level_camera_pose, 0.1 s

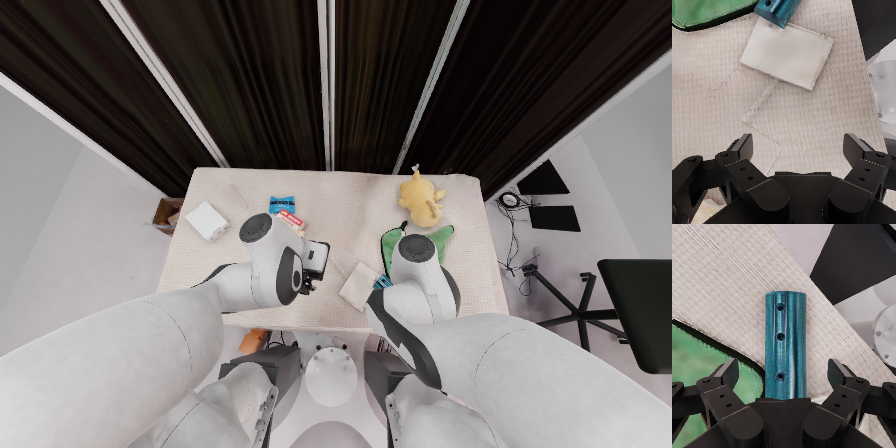R 208 783 98, 15 98 -14, -69 0 -72, 85. L -57 744 153, 29 96 -7, -21 -1 -98, 85. Camera 873, 0 92 39, 100 0 0
R552696275515598486431500428085 L486686288529596493479499402085

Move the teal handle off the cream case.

R553704273513598488431500427075
